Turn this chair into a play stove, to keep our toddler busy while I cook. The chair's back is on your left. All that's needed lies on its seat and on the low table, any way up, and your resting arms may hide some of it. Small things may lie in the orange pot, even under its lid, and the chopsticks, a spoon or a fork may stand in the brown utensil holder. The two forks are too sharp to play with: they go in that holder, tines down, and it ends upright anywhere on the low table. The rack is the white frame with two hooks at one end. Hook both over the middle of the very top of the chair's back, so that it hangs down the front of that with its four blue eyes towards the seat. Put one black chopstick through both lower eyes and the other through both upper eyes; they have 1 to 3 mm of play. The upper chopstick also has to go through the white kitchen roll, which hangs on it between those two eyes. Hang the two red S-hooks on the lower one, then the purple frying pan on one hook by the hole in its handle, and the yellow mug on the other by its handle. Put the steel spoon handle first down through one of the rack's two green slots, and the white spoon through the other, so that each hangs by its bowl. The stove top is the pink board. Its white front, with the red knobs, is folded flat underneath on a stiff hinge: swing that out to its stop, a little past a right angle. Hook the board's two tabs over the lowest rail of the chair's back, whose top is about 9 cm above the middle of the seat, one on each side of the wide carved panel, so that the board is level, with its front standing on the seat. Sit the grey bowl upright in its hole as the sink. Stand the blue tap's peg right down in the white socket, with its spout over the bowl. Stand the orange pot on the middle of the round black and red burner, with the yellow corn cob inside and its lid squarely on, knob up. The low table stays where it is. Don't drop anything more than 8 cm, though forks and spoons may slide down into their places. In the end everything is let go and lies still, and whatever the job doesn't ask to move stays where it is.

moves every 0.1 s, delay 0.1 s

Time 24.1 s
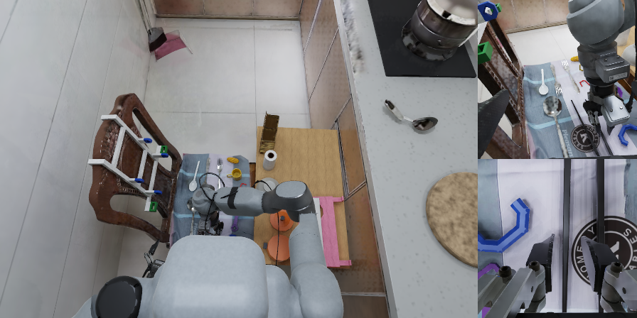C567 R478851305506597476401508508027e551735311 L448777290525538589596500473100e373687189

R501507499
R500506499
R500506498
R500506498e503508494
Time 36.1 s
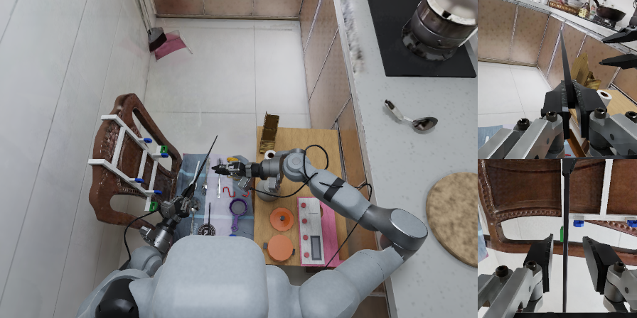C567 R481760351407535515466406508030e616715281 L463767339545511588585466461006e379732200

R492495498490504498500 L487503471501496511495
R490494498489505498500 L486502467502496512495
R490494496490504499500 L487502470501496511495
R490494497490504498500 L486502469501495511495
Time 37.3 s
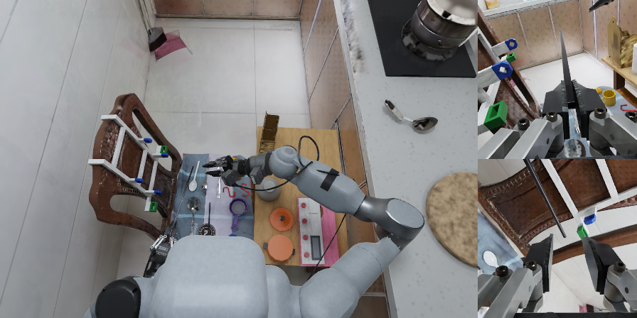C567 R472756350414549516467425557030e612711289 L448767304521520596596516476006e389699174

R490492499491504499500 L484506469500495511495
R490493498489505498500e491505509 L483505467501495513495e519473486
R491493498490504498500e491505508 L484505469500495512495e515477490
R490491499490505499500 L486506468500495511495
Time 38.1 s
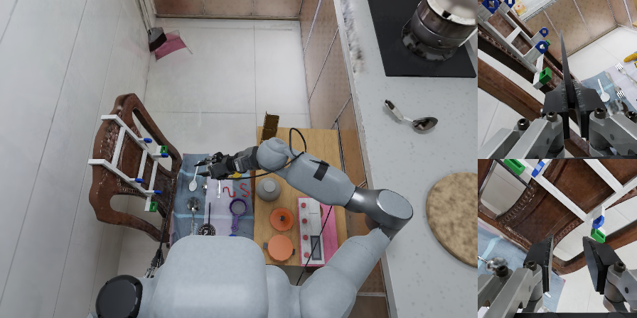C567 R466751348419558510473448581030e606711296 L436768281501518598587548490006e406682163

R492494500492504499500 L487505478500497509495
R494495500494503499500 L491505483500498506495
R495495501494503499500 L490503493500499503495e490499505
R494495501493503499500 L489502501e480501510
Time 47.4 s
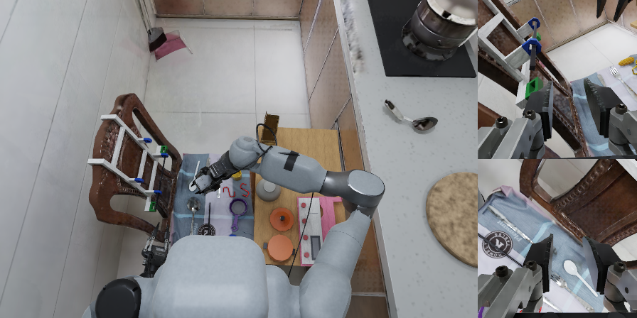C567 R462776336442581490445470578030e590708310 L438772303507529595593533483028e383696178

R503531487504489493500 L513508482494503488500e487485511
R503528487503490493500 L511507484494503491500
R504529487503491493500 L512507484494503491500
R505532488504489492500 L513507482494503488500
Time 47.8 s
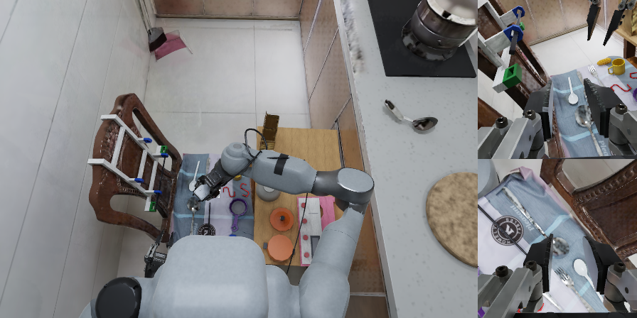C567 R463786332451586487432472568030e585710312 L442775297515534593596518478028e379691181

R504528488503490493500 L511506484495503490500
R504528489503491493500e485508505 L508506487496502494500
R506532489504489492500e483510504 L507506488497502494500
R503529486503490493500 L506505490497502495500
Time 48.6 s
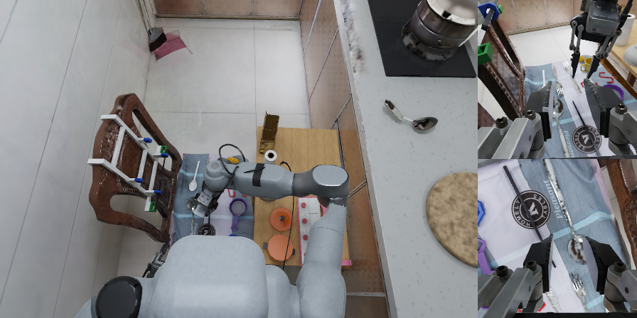C567 R465809322473595487411480542030e572714317 L447777291524538589596501473028e375687186

R506533489504489491500e480516501
R503529486503491493500
R504528486503491493500
R506532488504489492500
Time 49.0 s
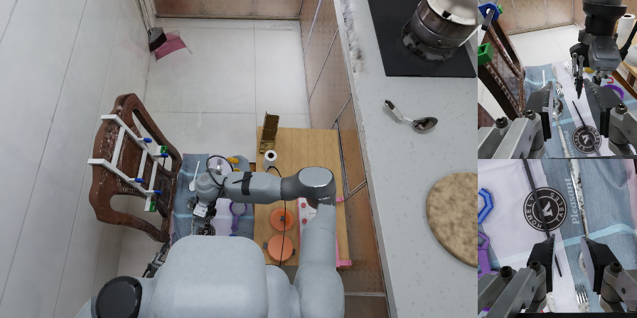C567 R466821318484598490405487528026e564719317 L447777291524537589596500473028e375687186

R504528487503490493500
R506525489503492494500e485517496
R506523493503492494500e487519494
R502522488501493495500
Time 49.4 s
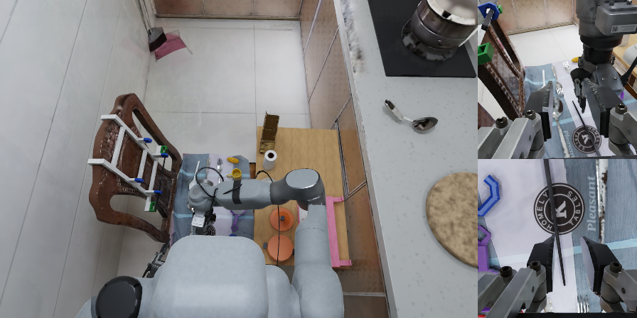C567 R468831314494600494401495514026e557722317 L447777291524537589596500473028e375687186

R502517492502495496500
R504513496502496496500
R504510496501497497500
R503509497501497497500e496511495
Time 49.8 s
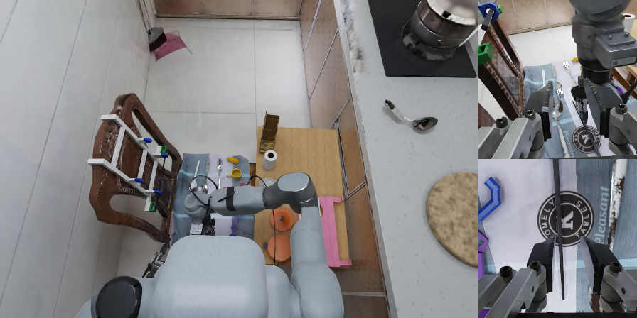C567 R468837311499600496400499507026e552727316 L447777290524538589596500473028e375687186

R503509497501497498500e498512494
R500507495500498499500
R501505498501498498500
R502506498501498498500 Le497501504
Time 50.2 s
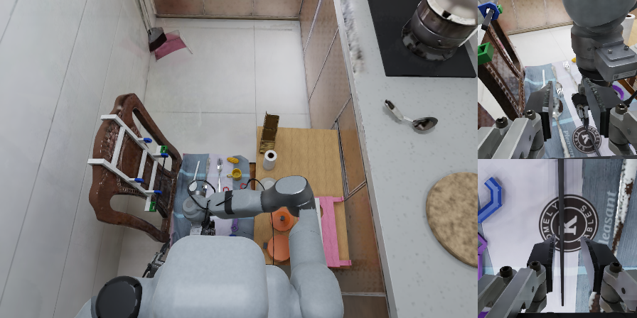C567 R468840310502600497400502504026e550730314 L447777290524538589596500473028e375687186

R502507497501498498500 Le496501504
R503505498
R502502499e501507496
R502501500e503506496
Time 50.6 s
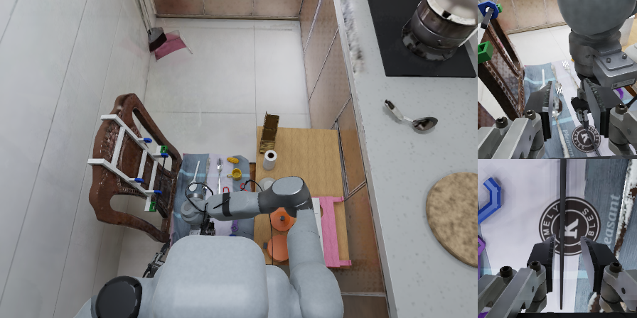C567 R468842309503600498400503501026e549730314 L447777290525538589596500473028e374687187

hold
R502501501
R502500501
R502500501
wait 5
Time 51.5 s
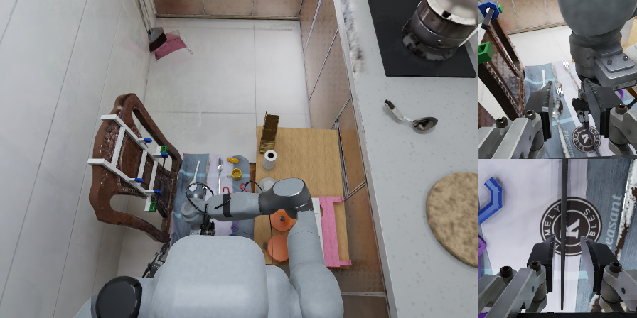C567 R469842309504600498400504501026e549732313 L447777290524538589596500474028e374688187

hold
R501511500
R502521500
R503519498
R501516498e501515491
R499516499500500501500e501516489
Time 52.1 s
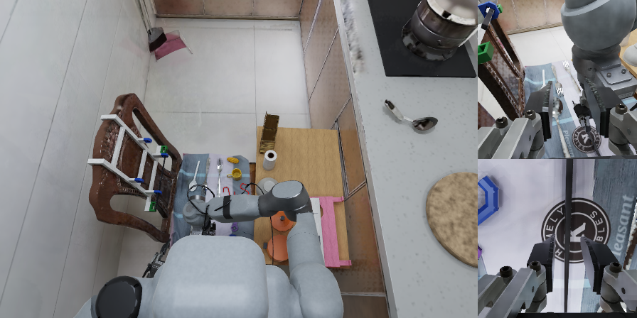C567 R470848310504600499400504501026e549735312 L447777290524538589596500474028e374688187

R500516496
R501513499
R500509500
R500508499e500510493
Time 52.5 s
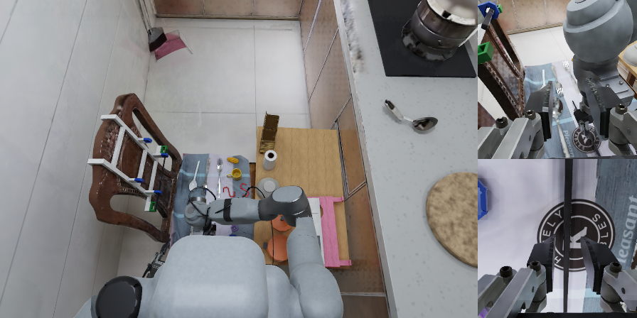C567 R470853310503600498400503502026e549739309 L447777290524538589596500474028e374688187

R499507498e501511492
R499507497
R501507499
R500507500
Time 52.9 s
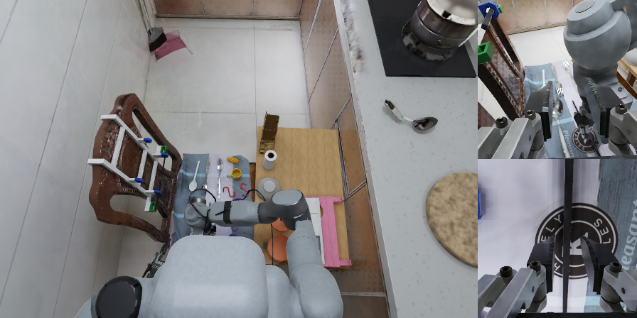C567 R470855309503600498400503502026e549742307 L447777290524538589596500474028e374688187

R499506499
R499504499499500500474e501507494
R499502499499500500474e501506495
R499501498500500500484
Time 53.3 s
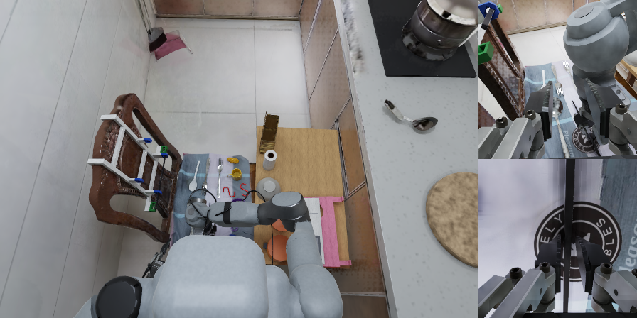C567 R470857309503600498400503502011e549743305 L447777290524538589596500474028e374688187

R501501500500500500495
R501501499500500500495
R500501499500500500495
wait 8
R501489499502501503495
R500478499504502505495
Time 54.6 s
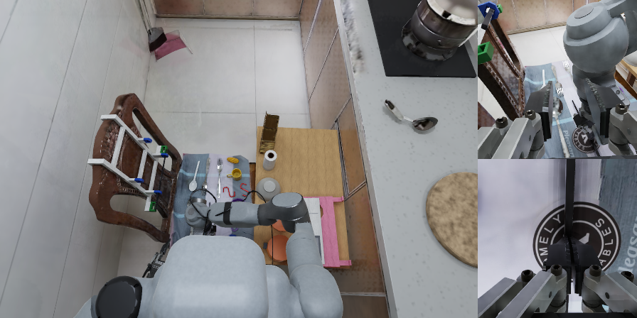C567 R470857309502600499400502502006e550743305 L447777290524538589596500474028e374688187

R500467504504502507495
R498461509503503507495
R500463512503503507495
R501465514501502506495e523490501 L504498507501502502500
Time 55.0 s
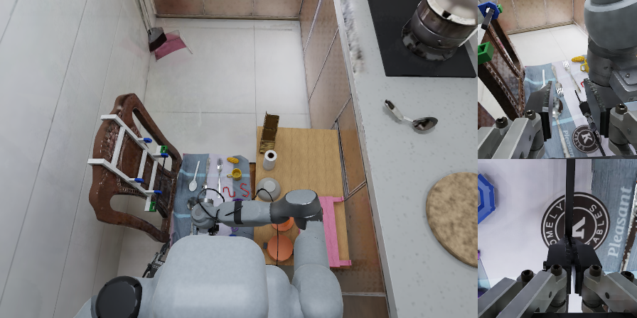C567 R471846311495600503400494506006e560740307 L447777290524538589596500474028e374688187

R503466517499502505495e520489502 L508497514502503504500
R503464522498503504495 L511494518503504505500
R502475517500502503495 L508494513502503503500
R502475517500502503495 L511493518503504504500
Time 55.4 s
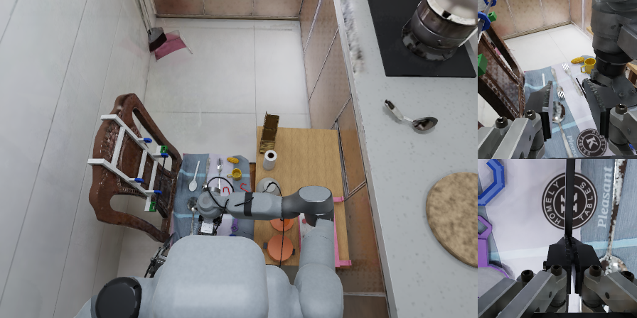C567 R472833317489599502401489510006e568735308 L450777295526537589595506470028e373692188

R504472516499502503495 L515492526504507507500
R505465524499503504495 L518488532505508507500
R503475517499502503495e511481507 L512490523504505505500
R503475517500502503495e510480507 L514492522506504504500
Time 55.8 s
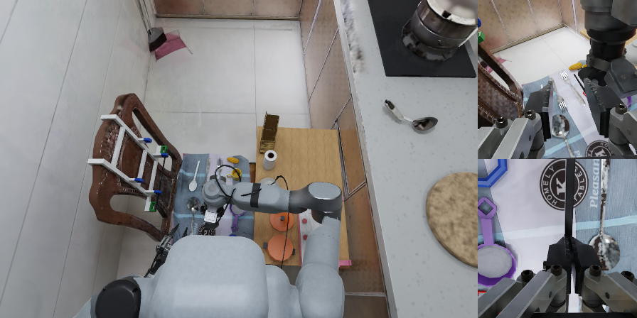C567 R474824323485599500402485513006e572730309 L455775304530536588591516462028e372699190

R505471518499502503495 L519494525507505505500
R506466523499503504495 L521494531509505505500
R503475518500502503495 L514495522506503503500
R503475516500502503495 L513498515507501501500
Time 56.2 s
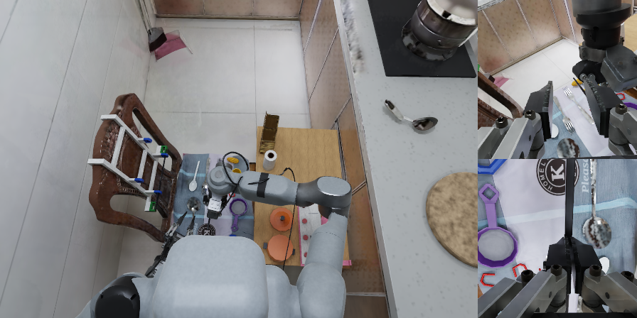C567 R476814330481598499403481517006e577724311 L461772314533530589587527458028e374712192

R504471516499502503495e510477505 L516500513510501499500
R506465524499503504495e512473506 L518504515512500498500
R505475519500502503495 L511505510508500499500
R506477518500503503495 L510505507507499498500
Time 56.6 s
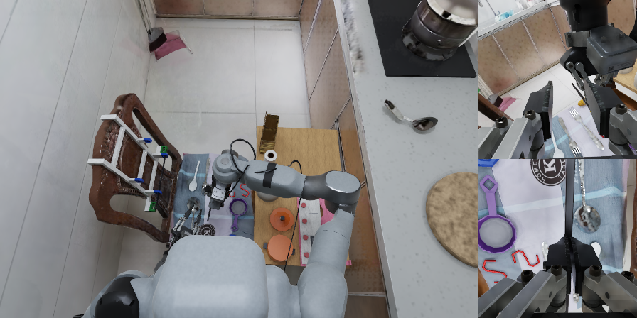C567 R477803335476597497405477520006e580717312 L467772319535517592587532461028e381725192

R504472517499502503495 L512503507509498497500
R506465524499503504495e508476503 L514507508510498496500
R504475518500503503495e506478504 L509506505507499497500
R506476519501503502495 L506506504505499498500
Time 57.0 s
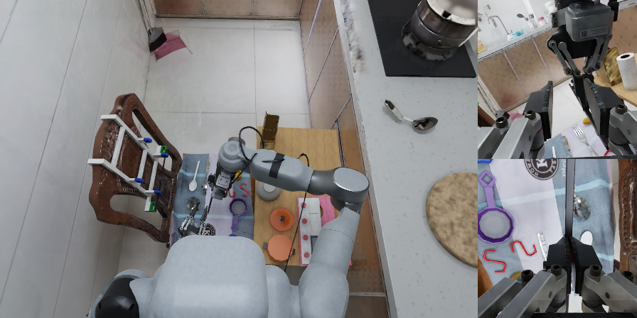C567 R479793342472596496407473524006e583711313 L472772322533504594589533467028e388735192

R505476515499502502495 L506503503505499498500
R506473519499502503495 L506504504504499498500
R504477517500502503495 L505504503503499499500
R503484512e503482502 L504502502502499499500
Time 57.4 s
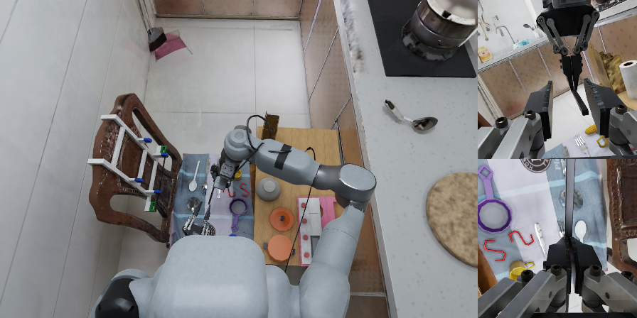C567 R481785347469595495408471526006e585706313 L474773324532497595590533470028e392740192

R502486509500501501495e502481503 L502501501
R504488509
R503490508500501501495
R502492506
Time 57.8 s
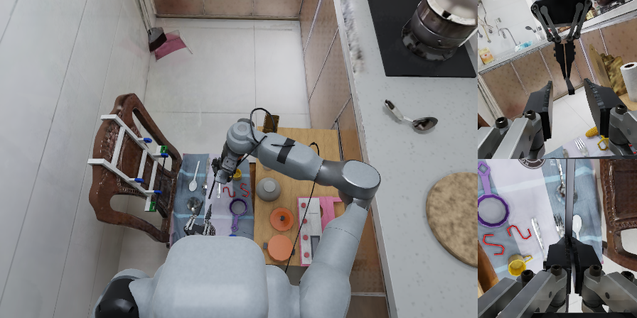C567 R481780350467594496409470528006e586701314 L475774324532495595590533471028e394742192

R502491506e502487501
R501491505500501501495e502485501
R502492506
R502493505
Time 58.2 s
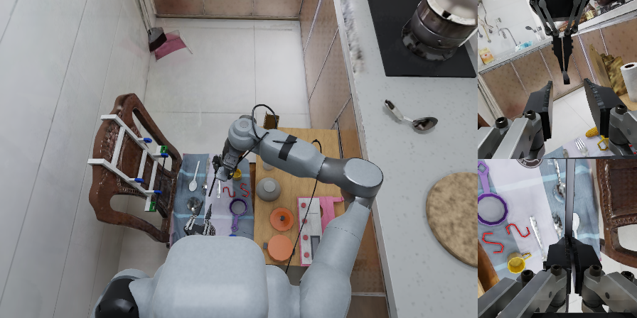C567 R482778352466594495409469529006e586697314 L475774324532495595590533471028e394742192

R502494504500500501495
R501496502
R500497502e501493500
R499497501e500493501
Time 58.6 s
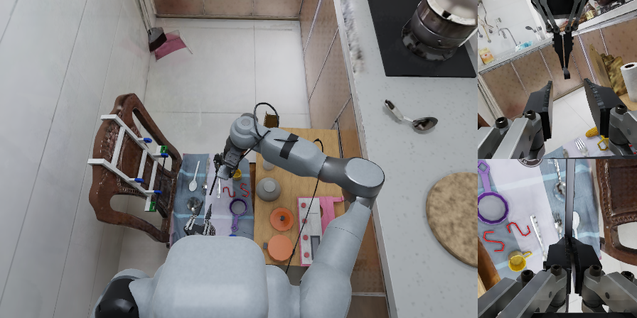C567 R482777352466594495410468529006e587697314 L475774324532495595590533471028e394742192

R501498502
R499498501
R499498501
R499498501
R499498500
R499498500
R499498500
R499498500
R499498500
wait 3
L503501511502501500500
L506501520
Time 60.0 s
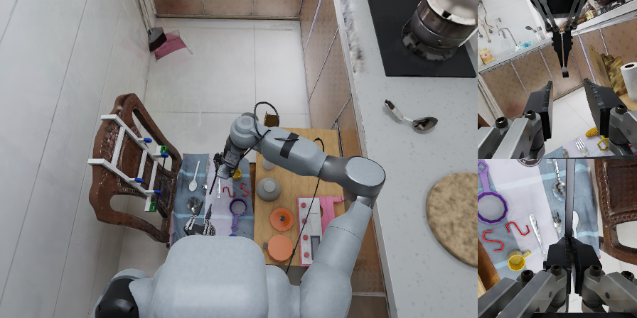C567 R482776353465594495410468529006e587695314 L475774325532495595590533471028e394742193

L504500516
L504499513502500500500
L505500514
L505500515
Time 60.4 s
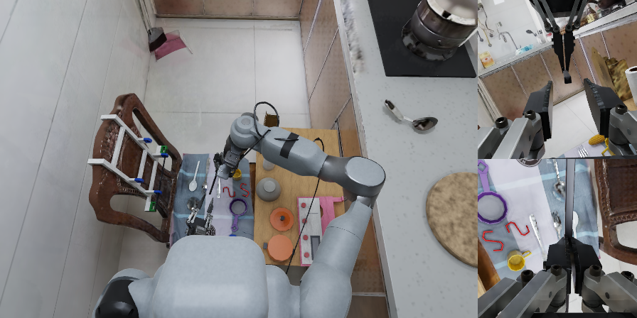C567 R482776353465594495410468529006e587695314 L477774331532493594590533472028e396747196

L504499511
L503500507
L503500506
L503500506
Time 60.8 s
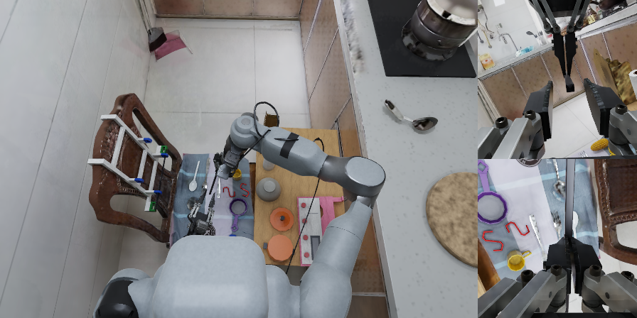C567 R482776353465594495410468529006e587695314 L478773335532492594590534472028e398750199

L503500507
L503500507
L503500506
L502500503500501500472
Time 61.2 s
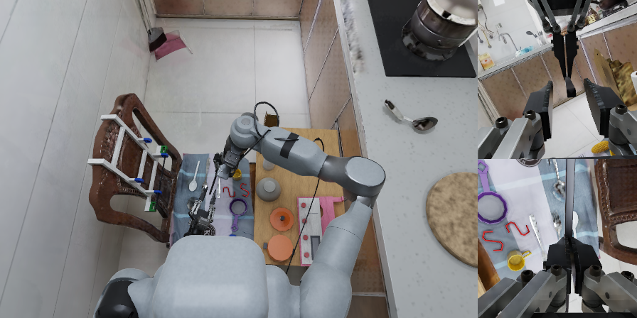C567 R482776353465594495410468529006e587695314 L479773338532492594590534472028e399752200

L501500500500501500472
L501500500500501500482
L500500500500500500495
L500500500500500500495
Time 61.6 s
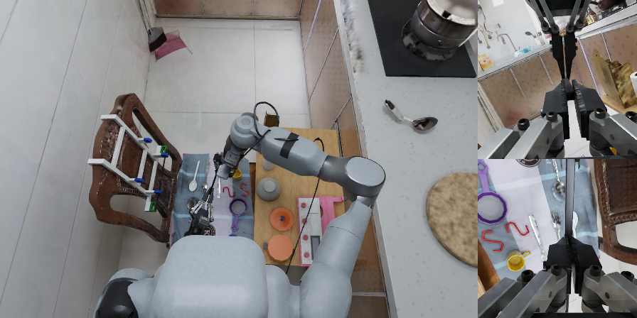C567 R482776353465594495410468529006e587695314 L479773338533492594590533471006e399752201

L500501500500500501495
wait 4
R500500500500500500526
R500500500500500500526
R500500500500500500521
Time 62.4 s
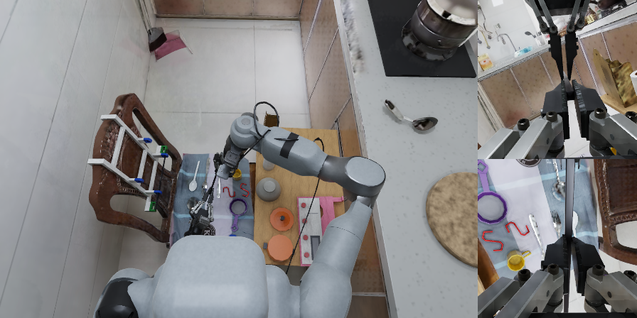C567 R482776353465594495410468529016e587695314 L479773338533492594590534471006e399752201

R500500500500500500507
hold
hold
hold
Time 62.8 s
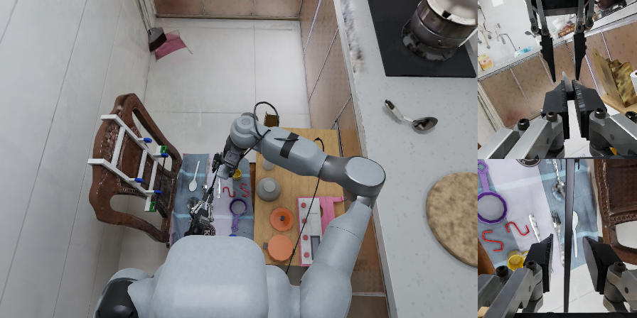C567 R482776353465594495410468529030e587695314 L479773338533492594590534471006e399752201

hold
R503493501
R506485501
R509476502
R511473503
R510475503
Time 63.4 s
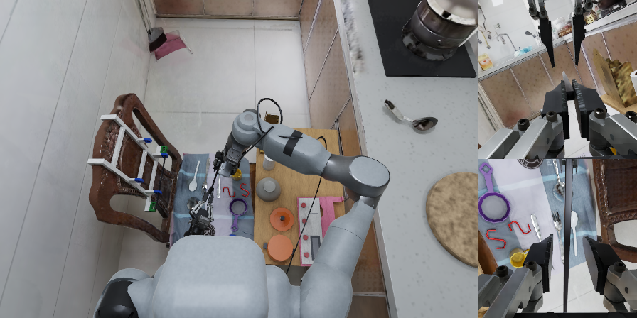C567 R485770353465594495410468529030e588692313 L479773338533492594590534471006e399752201

R508479503e506479497
R505489502e503483498
R504497502
R503501500
